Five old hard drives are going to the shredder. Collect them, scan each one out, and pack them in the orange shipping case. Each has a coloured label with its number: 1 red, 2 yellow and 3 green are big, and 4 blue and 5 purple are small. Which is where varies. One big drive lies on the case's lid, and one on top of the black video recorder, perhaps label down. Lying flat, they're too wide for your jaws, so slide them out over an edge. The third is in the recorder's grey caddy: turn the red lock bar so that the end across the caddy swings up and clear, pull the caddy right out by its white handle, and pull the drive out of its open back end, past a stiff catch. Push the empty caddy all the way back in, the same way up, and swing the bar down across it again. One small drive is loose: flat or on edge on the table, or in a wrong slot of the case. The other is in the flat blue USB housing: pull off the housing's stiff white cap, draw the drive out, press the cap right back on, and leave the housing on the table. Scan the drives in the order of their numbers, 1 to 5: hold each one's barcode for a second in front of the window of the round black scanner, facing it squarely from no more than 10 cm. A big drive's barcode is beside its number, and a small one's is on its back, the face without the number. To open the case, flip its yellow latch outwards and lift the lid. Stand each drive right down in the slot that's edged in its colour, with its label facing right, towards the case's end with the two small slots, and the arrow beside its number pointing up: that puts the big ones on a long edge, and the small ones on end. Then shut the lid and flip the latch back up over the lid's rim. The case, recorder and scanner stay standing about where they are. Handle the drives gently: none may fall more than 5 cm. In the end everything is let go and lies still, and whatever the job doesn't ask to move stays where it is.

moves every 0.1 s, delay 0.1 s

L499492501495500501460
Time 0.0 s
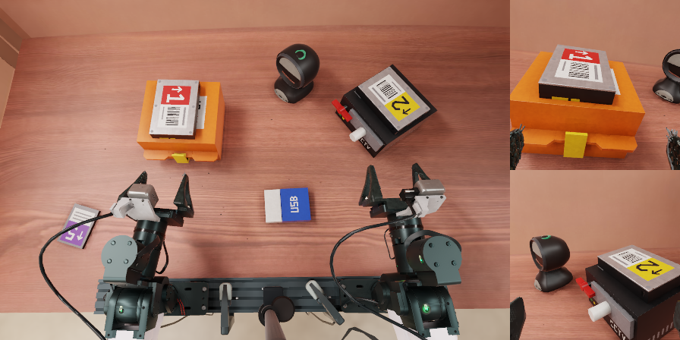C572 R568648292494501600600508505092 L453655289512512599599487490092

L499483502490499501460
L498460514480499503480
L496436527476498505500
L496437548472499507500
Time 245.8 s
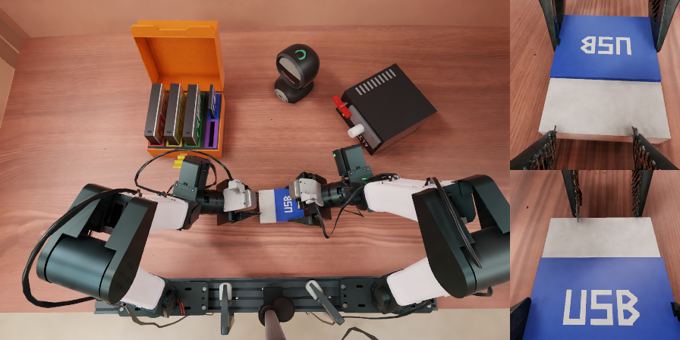C572 R521694283419558495494501600082 L500693282584553507507502400050

R500501497 L500504496
R500501498 L500500502
R499500500 L500496508501502499500
R499501499500500500490 L497488510
R500501500 L493481510
L487460508503499499540
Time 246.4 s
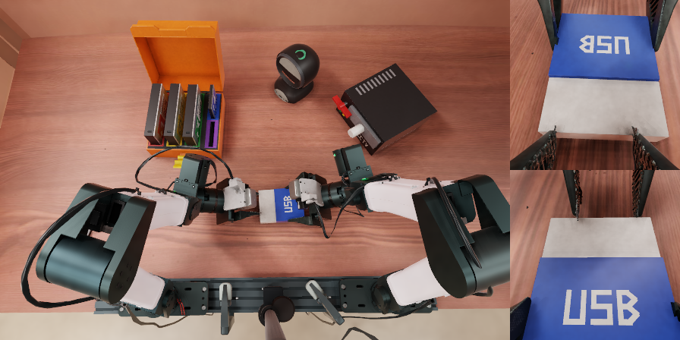C572 R521694283419558495494501600082 L499693280583555502505496400050

L482440513506498498540
R500501501500500500514 L469440519507492501520
R500501501500500500510 L458453520506488506500
R499498501500500500509 L442479512499482512500
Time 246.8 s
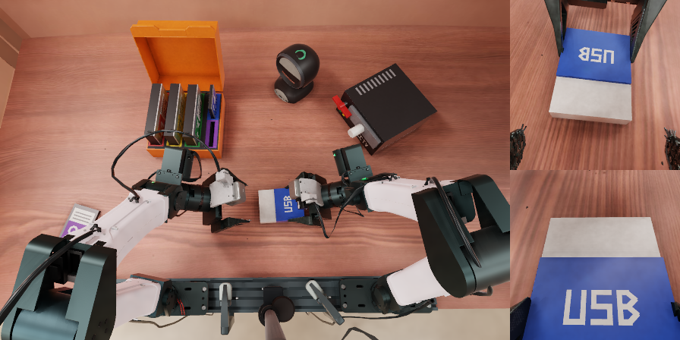C572 R521695283420560495495502600091 L490678280581559505514489402090

R497490501 L431496507495479518500
R496480502501499503500 L423503508493477521500
R495472502501499503500 L420501511494477523500
R495457503503499504500 L417498512495478524500
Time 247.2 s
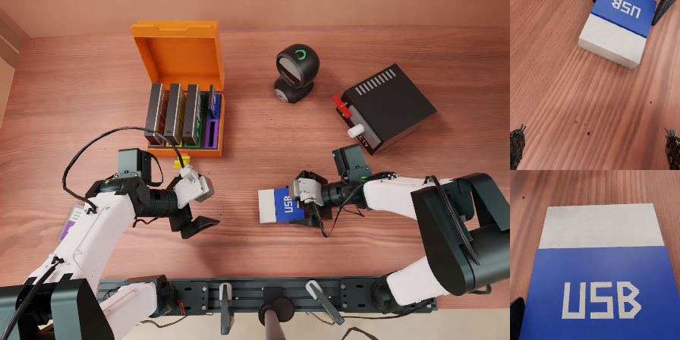C572 R522694283422562494496504600091 L468678278567573513542478412090

R495446503504499505500 L416498508493479525500
R495449502504499505500 L415498504492479525500
R495457502504499505500 L414498500489479524500
R496473500502499505500 L414499496487479523500
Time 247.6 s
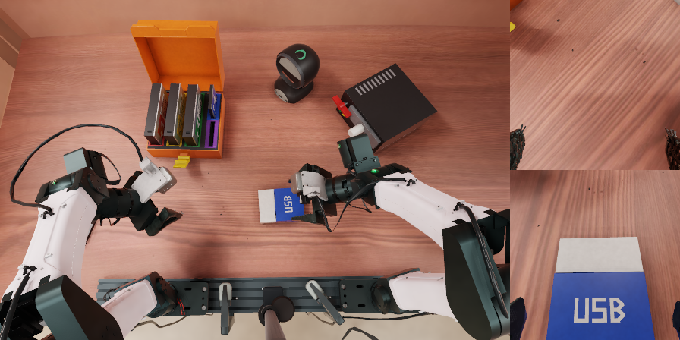C572 R522681283422562495496502600091 L444677279545587519567480429090

R496482500502499505500 L413499494486480522500
R496486499501499505500 L413498491486480521500
R496487499501499505500 L413498489485479520500
R496487499501499505500 L416498487486479519500
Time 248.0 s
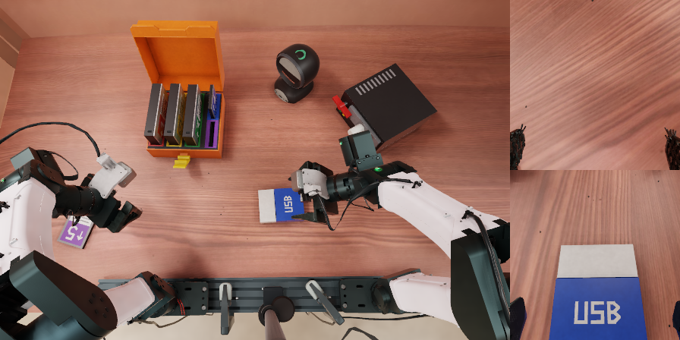C572 R522680284422562495496502600091 L418677278524596513584486447090

R496487499501499504500 L418498486486478519500
R496488499501499504500 L430501486487481516500
R496490500501499504500 L440505487489483514500
R497495499 L457511490492487511500
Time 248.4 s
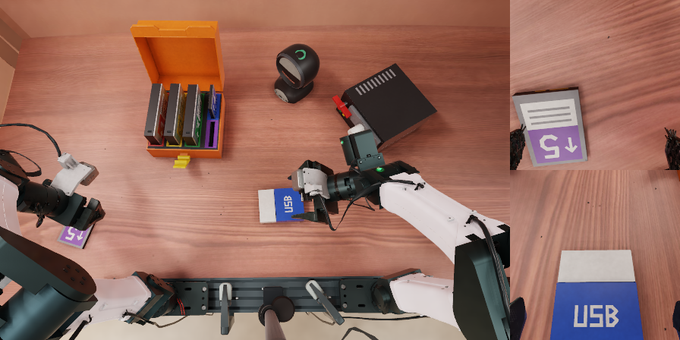C572 R521677284420560496495500600091 L398678275508600503593493465090

R499498499 L468515493495490508500
L479514494497493505500
L486513493497495503500
L492509492497496502500
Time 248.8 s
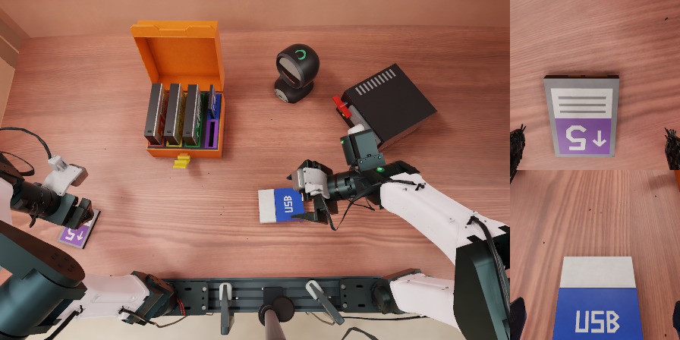C572 R520677283419558495495501600091 L392682275501600502595499469090

L495507491497496500500
L495506492497496500500
L495505493498496500500
L495505493498496500500
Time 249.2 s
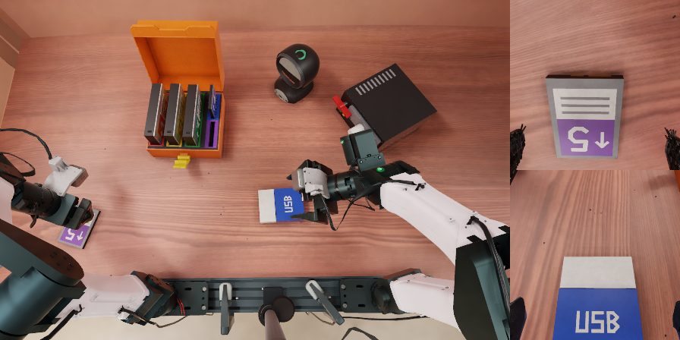C572 R520677283419558495495501600091 L392683275501600501595499470090

L494504493498496501500
L495504494498497501500
L497503495
L499502497
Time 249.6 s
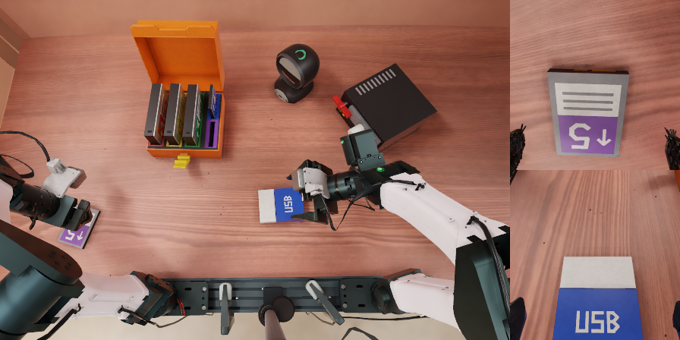C572 R520677283419558495495501600091 L391683273501600499596499472090

hold
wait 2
L500501500
L500503500
L500505500
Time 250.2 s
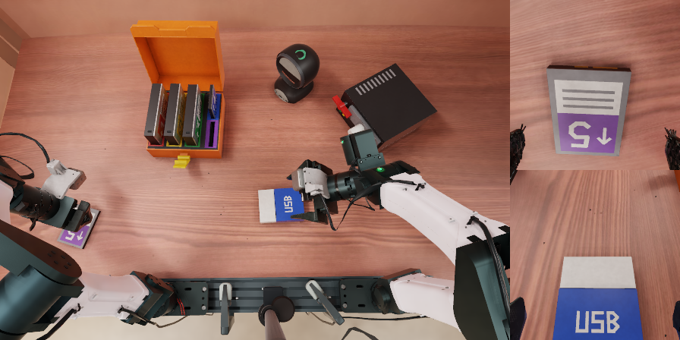C572 R520677283419558495495501600091 L390684273500600499596499473090

L499507500500501499500
L499507500
L499507500
L500507500
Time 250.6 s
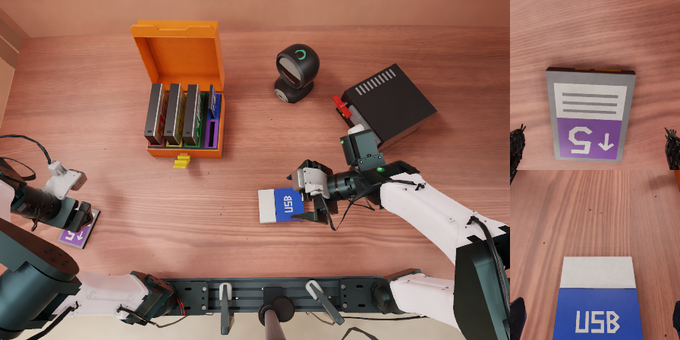C572 R520677283419558495495501600091 L390686273501600499596499474090

L500507500
L501507500
L500508500
L500507500
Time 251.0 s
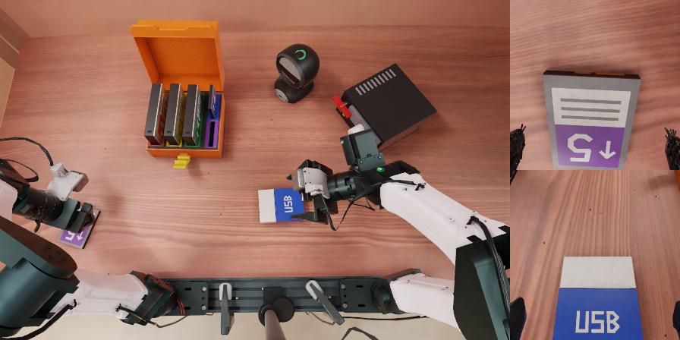C572 R520677283419558495495501600091 L389689273501600499597499474090

L500507500
L500507500
L500507500
L501507500500503499500
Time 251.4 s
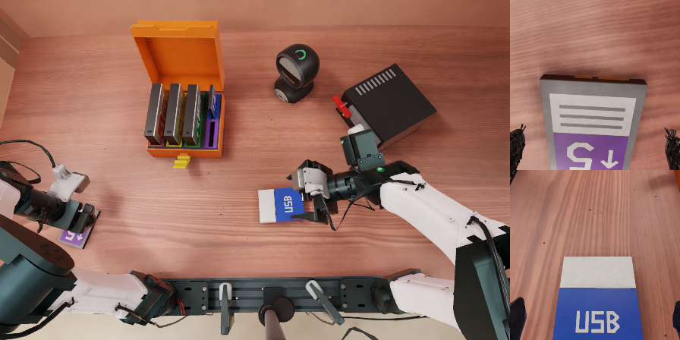C572 R520677283419558495495501600091 L389692272501600499597499474090

L501508501500503499500
L501507501500503499500
L501507501
L500507501
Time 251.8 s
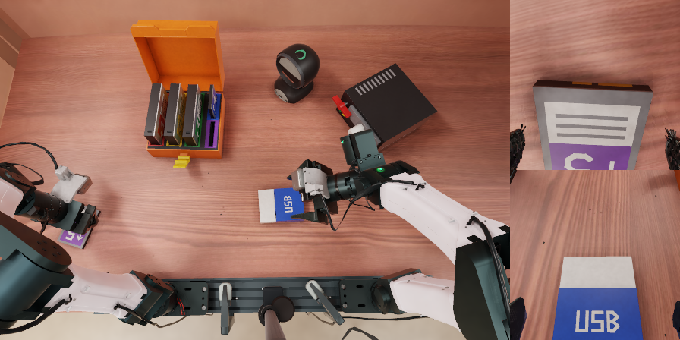C572 R521677283419559495495501600091 L389694272501600498597498474090

L500507501
L501506501
L501505500
L501503501
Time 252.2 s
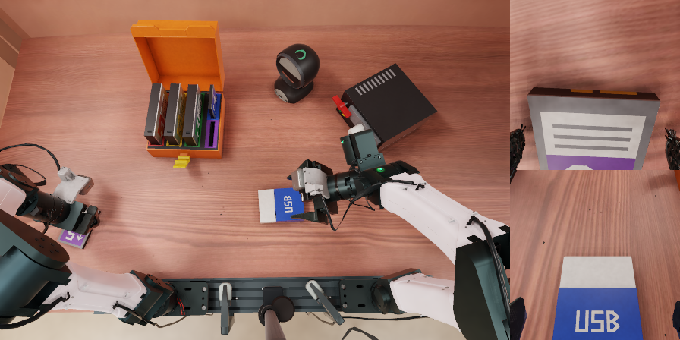C572 R521677283419559495495501600091 L389696272501600498597498474090

hold
hold
hold
hold
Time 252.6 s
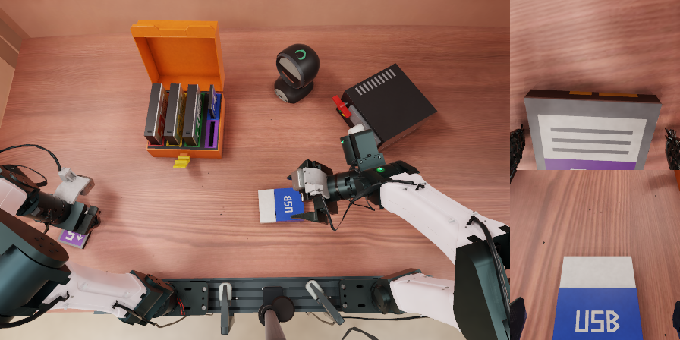C572 R521677283419559495495501600091 L389697272501600498596498474090

L500500501501502500460
L500500501501501500460
L501500501500501500460
L501499500500500500460
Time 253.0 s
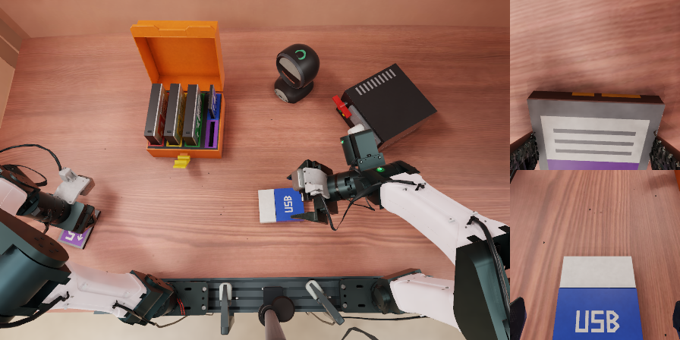C572 R521677283419559495495501600091 L389697272501600498596498472070

L501500500500500500460
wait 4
L497487504502500502490
L493474507503500503490
L496458512505501503490
L496444519507501505490
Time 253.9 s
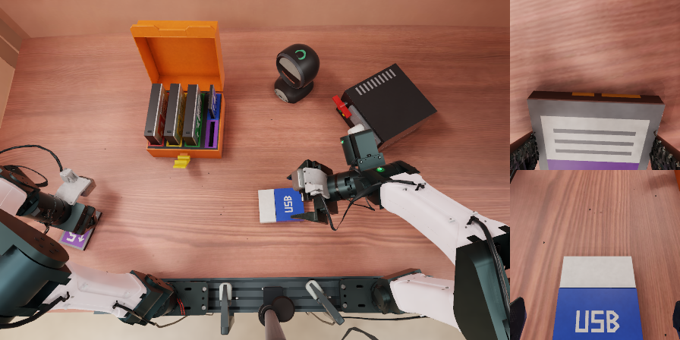C572 R521677283419559495495501600091 L391694271505600496596494472070

L504436533513501505490
L516437542517500503490
L534445549523498498490
L544451551527495495490
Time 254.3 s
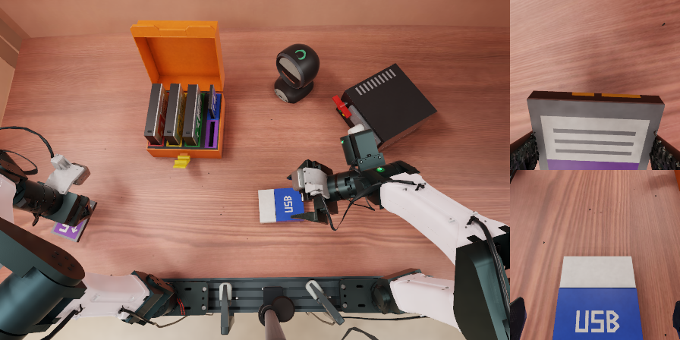C572 R521677283419559495495501600091 L396679279503600506595499469070

L549453552530494491490
L553457550531493487490
L555457551532494484490
L560454551533496482490
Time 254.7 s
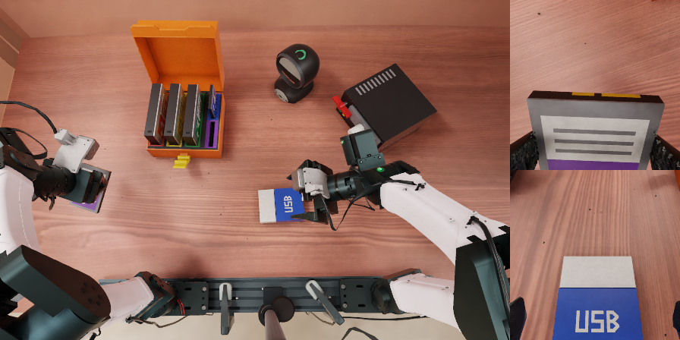C572 R521677283419559495495501600091 L410667295508593536596503472070

L564452550534498480490
L566451547533499478490
L569455543529501476490
L571459540526503475490
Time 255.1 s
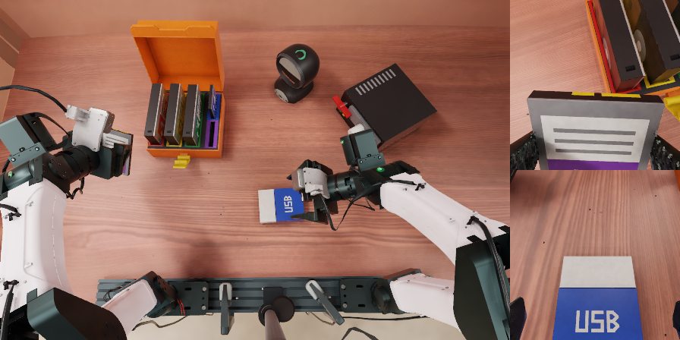C572 R521677283419559495495501600091 L427655312519571568596503471070

L572464538523504474490
L572469535519503473490
L573475531515502472490
L572482530512501471490
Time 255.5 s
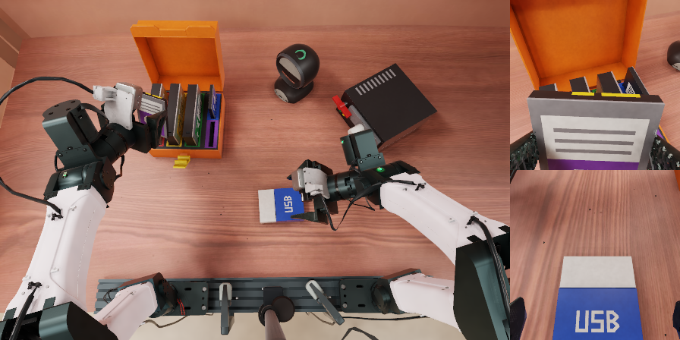C572 R521677283419559495495501600091 L450644327536540584592496462070

L569495529506499470490
L566503529502497470490
L564510529499495470490
L562514528498495470490
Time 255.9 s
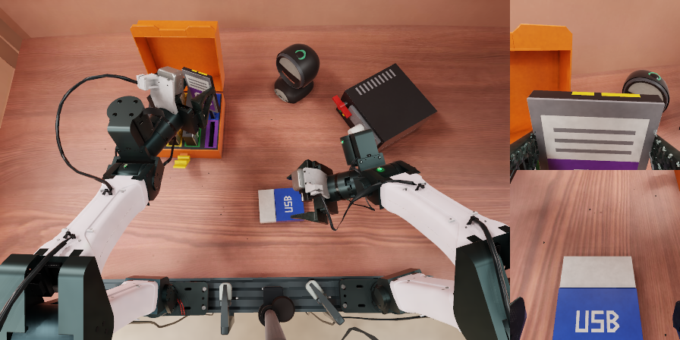C572 R521677283419559495495501600091 L476642337550516585586478454070

L558524528494497474490
L555529530492499477490
L552527536491506484490
L550523539492512489490
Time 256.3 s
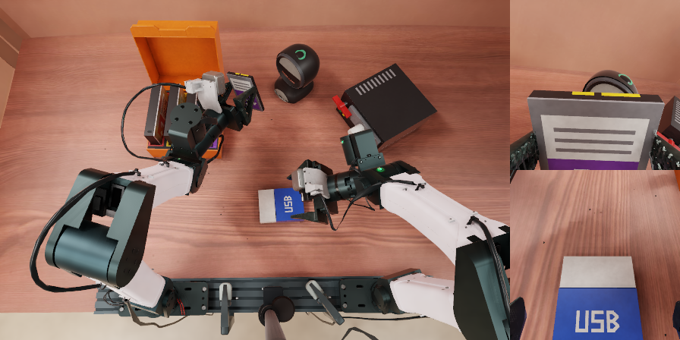C572 R521677283419559495495501600091 L496658345555514582578457455070

L537513534495516493490
L530506524496520496490
L521494512499516497490
L513484508503511496490
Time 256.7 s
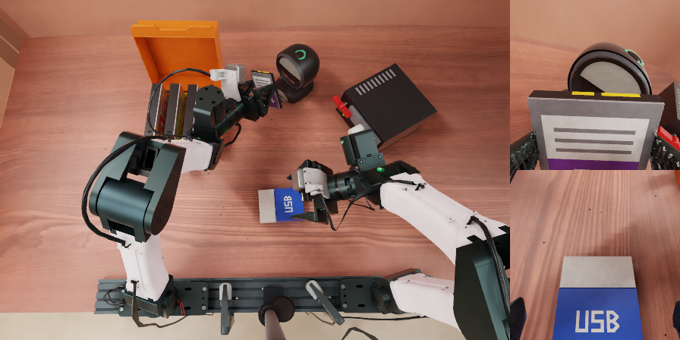C572 R521677283419559495495501600091 L505668353567520571569449449070

L506482506504506497490
L504484507503503498490
L503485508503502498490
L502484509504501498490
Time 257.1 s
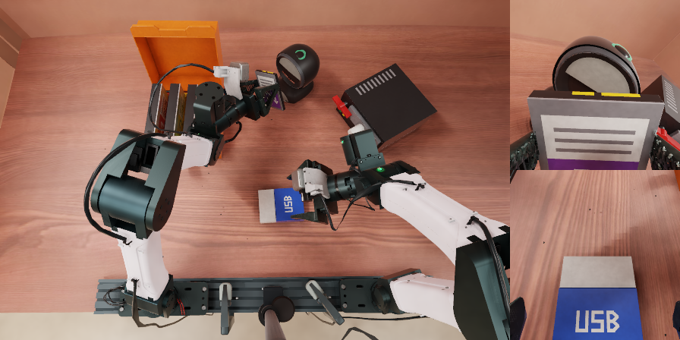C572 R521677283419559495495501600091 L507666353571519568566449446070

L501487507503500498490
L500494504
L500497502
L500498502
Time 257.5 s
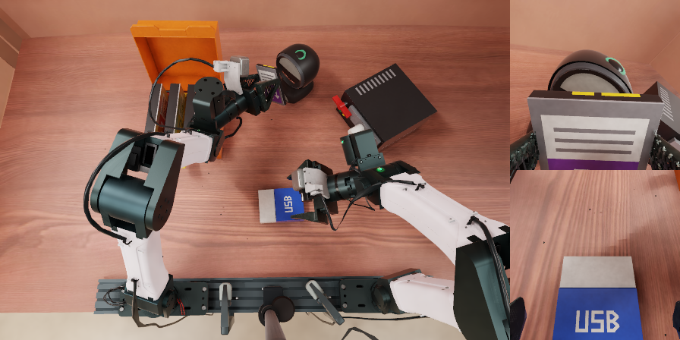C572 R521677283419559495495501600091 L507663354571516569566450444070

hold
hold
hold
hold
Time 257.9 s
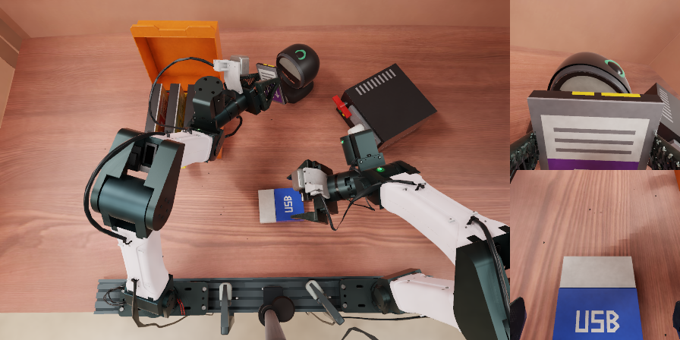C572 R521677283419559495495501600091 L507663355571516569566449444070

hold
hold
R499503497505498499462 L498501496495499502490
R499507495510497499462 L497503492489498504490
R499506500525495498482 L494502482478496509490
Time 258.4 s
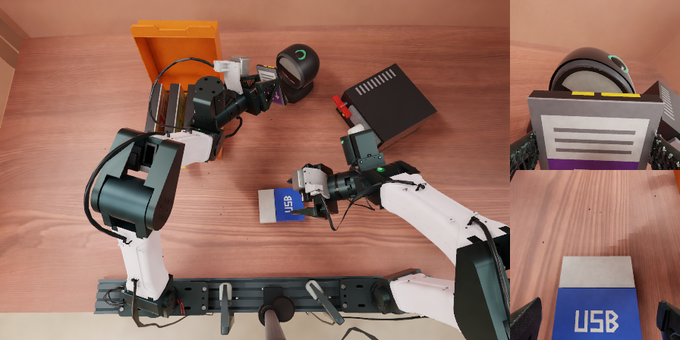C572 R520676284419558498494496600053 L507669353570525567567446449070

R499507504535494497500 L492489475474494511490
R500504508542494496500 L492473473474492513490
R502506509543495494500 L493469474475491514490
R503502514544496493500 L494476470472491516490
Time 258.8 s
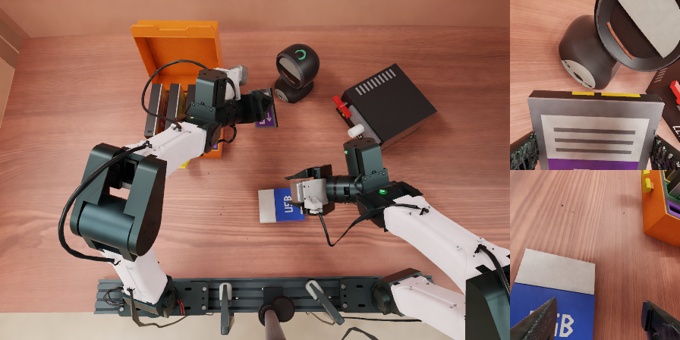C572 R519674289417553520489450586053 L502673342559563550579442481070

R503497519546498492500 L493483467470490517490
R503497517547499491500 L491487466469490518490
R504501512545499489500 L491490467469490518490
R505505509543500487500 L493498474475491516490
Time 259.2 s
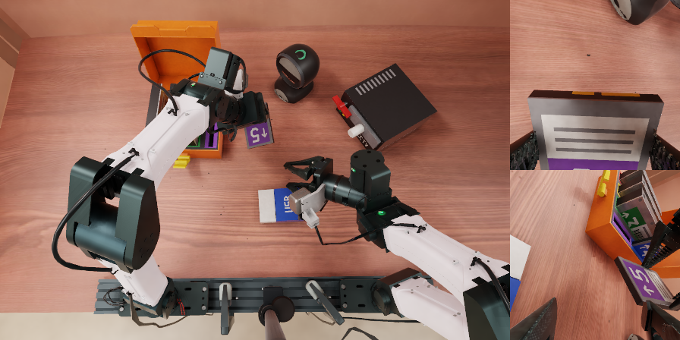C572 R518667296417535544486411544053 L498668328541589520589457511070

R505507508541501485500 L495507480481493513490
R502511508534503485500 L498507487490496509490
R500512509528503486500 L500503494496498505490
R496515511518504489500 L501501495499500504490
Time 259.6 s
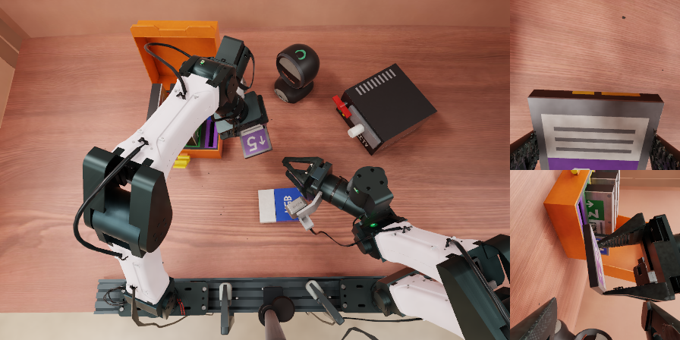C572 R517664300419518556479402501053 L497670325532594508592467523070

R492517511511504491500 L501501494499500503490
R492515510505503494500 L501502493498501503490
R493508511503503496500 L501502493498501503490
R496502509502503498500 L501502495499501503490
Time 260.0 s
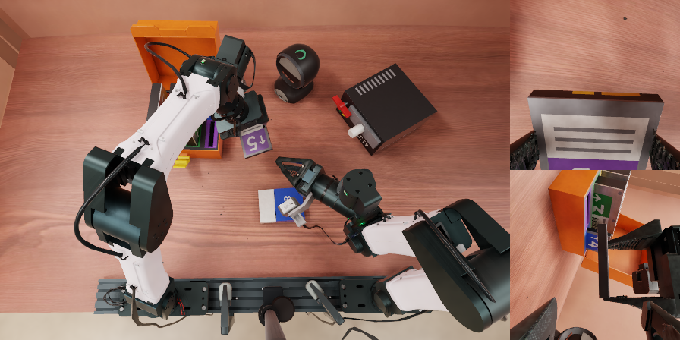C572 R514668302421519558472404493053 L497670324531595507592469523070

R497501506501502499500 L501501498
R499503504
R499504503
R499505502
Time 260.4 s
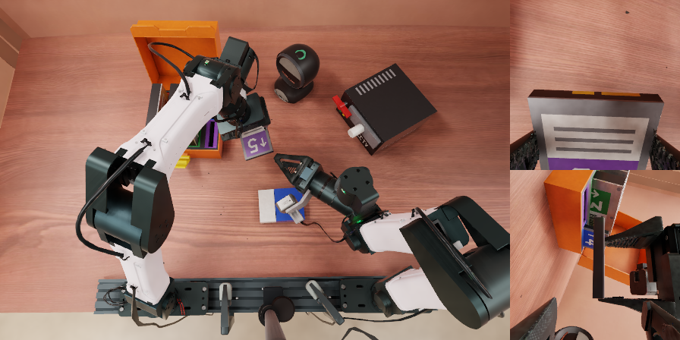C572 R514667303421518559472404492053 L498670323530595506593470523070

R499505502
R500503502
R500500502
hold
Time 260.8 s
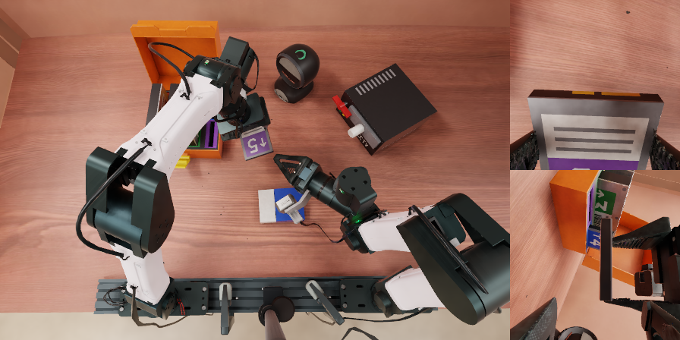C572 R514669304422520559471405493053 L498670323530595506593470523070

hold
hold
hold
R496500502501501500500
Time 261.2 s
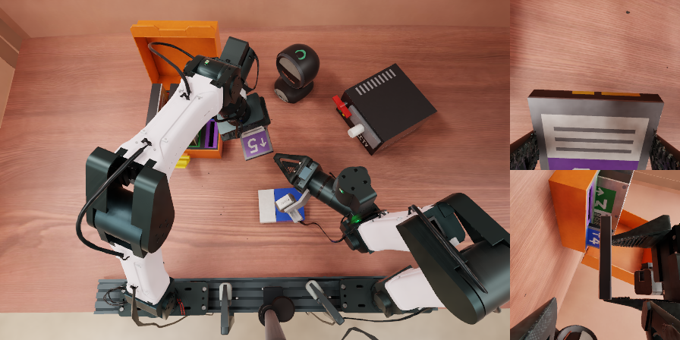C572 R514668304422519560471405493053 L498670323529595506593470523070

R491500504
R485502508500502501500
R483502511500503502500
R487503511499503502500
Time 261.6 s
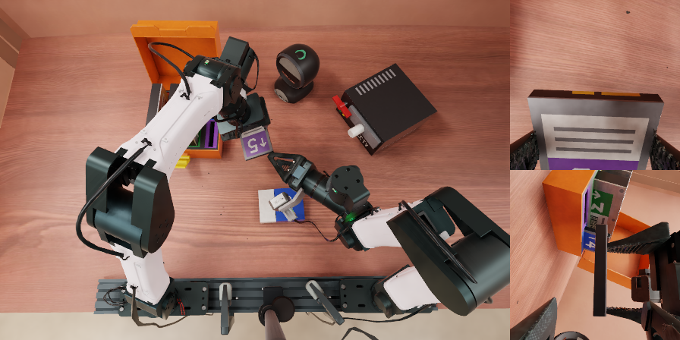C572 R508668306422517560471405490053 L498670323529595506593470523070

R491504510498503501500
R492503510498503501500
R492503508
R494504507497502501500
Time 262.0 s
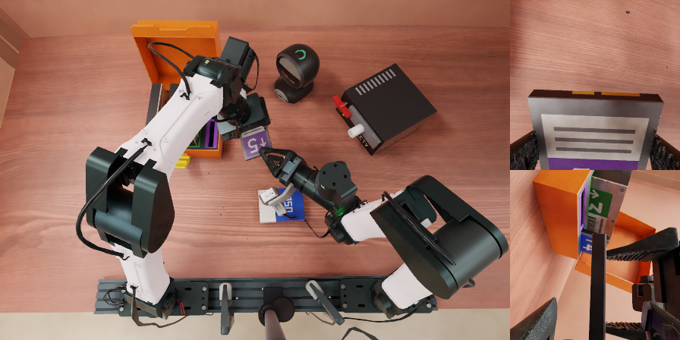C572 R504669309423517561472405490053 L498670323529595506593470523070

R495505506497501501500
R495503506
R494503505
R494502505499501501500
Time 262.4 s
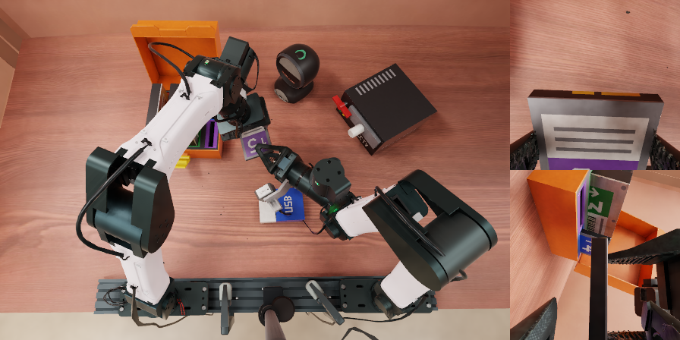C572 R502669311423516562472404490053 L498670323529595506593470523070

R497504503
R500505501
hold
hold
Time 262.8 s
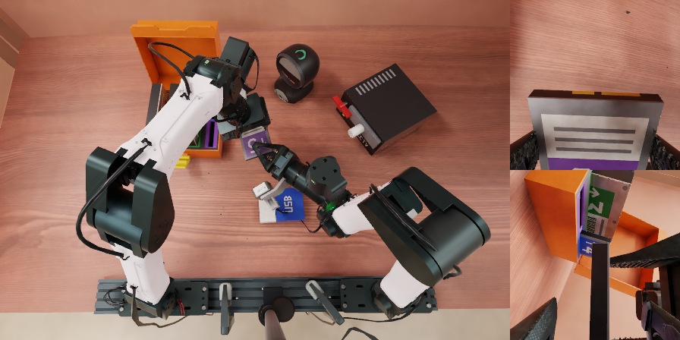C572 R502670312423516562472405490053 L498670323529595506593470523069

R500501500498500501460
R500501500498500501460
R500501500499500500469
R500501500499500500487
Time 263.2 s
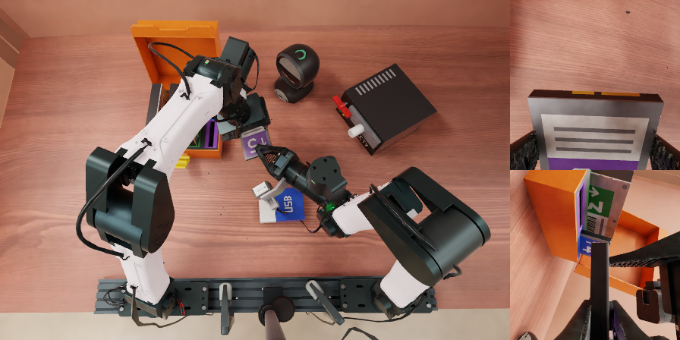C572 R502670312424517562473404492010 L498670323529595506593470523070

R500500499500499500492
R500499499500499500492
R500500499500499500492
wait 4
L500501500500500500523
L500501500500500500523
